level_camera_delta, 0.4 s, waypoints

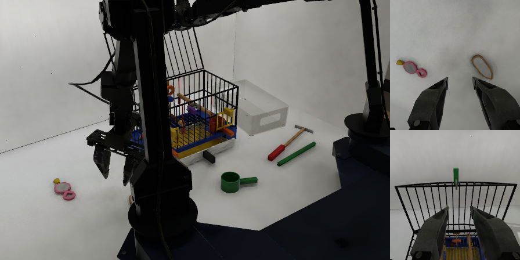R -86 327 1155, -51 44 74, 82 -1 57, 40. L -194 592 799, -15 99 5, 92 16 -35, 46. Camera 668, 0 50 87, 100 0 0

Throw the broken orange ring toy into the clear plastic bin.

R518559470487499491506 L484500496498523505499
